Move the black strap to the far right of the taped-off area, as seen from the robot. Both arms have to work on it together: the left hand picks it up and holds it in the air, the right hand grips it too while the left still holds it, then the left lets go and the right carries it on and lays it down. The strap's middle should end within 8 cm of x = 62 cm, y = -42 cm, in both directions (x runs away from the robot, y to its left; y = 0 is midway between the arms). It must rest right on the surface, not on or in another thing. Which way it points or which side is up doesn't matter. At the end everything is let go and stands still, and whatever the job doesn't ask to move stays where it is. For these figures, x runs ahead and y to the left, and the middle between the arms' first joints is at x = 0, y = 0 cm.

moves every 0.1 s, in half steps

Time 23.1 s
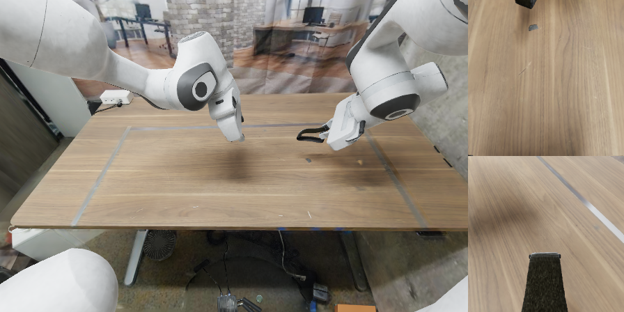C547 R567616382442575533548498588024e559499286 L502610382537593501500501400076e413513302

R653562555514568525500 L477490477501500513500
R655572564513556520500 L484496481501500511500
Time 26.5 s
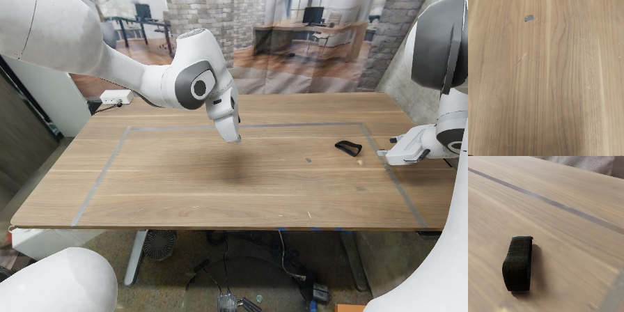C547 R625637386451565559576499565075e577521310 L499609379532595501501501400076e415509298

R476486475
R479486480
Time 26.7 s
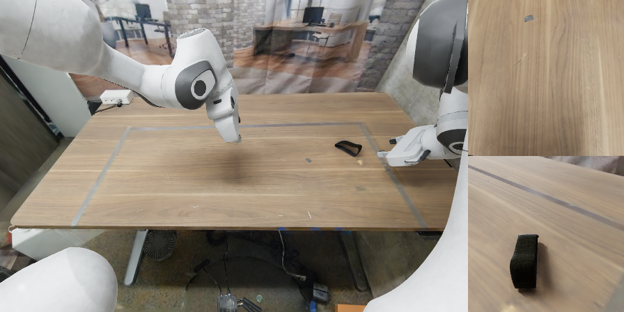C547 R624637384450565557575500566075e576520309 L499609379533595501501501400076e415509298

R483486485
R490490491
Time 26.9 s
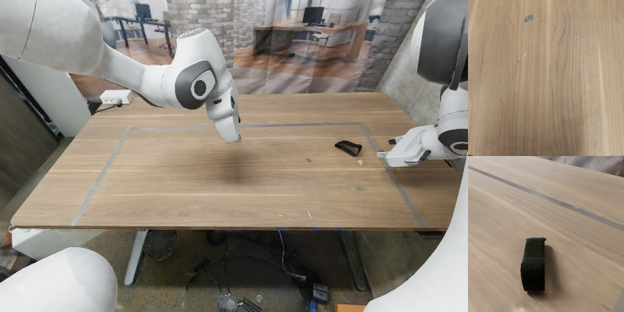C547 R622635383449564557575501566075e576519308 L499609379533595501501501400076e415509298

R497496497
hold
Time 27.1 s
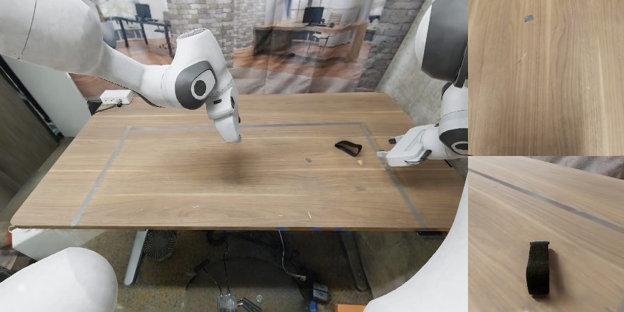C547 R621634383449564557575501566075e576518307 L499609379533595501501501400076e415509298

R505506504
R505508504
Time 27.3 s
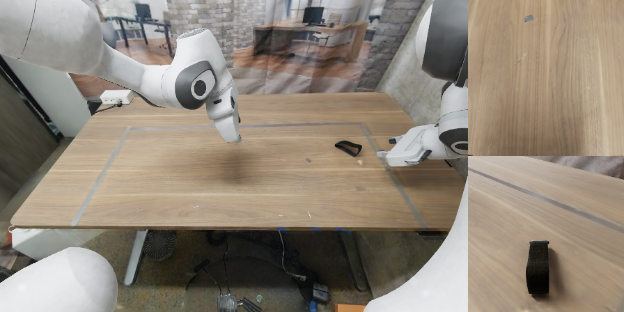C547 R622634383449564557575501566075e576517307 L499609379533595501501501400076e415509298

R505506504
R505506504
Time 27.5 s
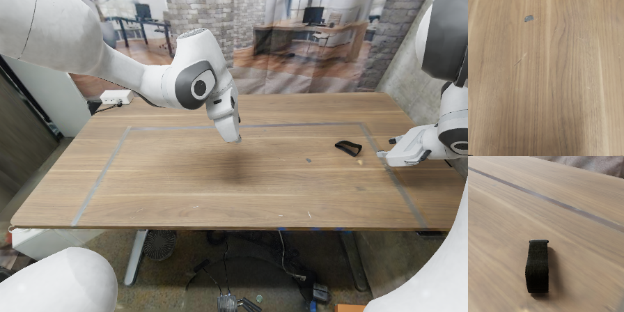C547 R622634383450565557575500566075e576517307 L499609379533595501501501400076e415509298

R505504504
R503504503
R503504503
R503504503
R503504503
R503504503
R503504503
R503504503
R503504503
R503504503
R503504503
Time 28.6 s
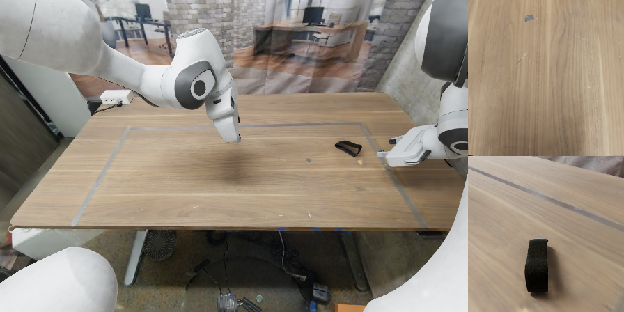C547 R622635383450565557575500566075e576518307 L499609379532595501501501400076e415509298

R503504503
R503502503
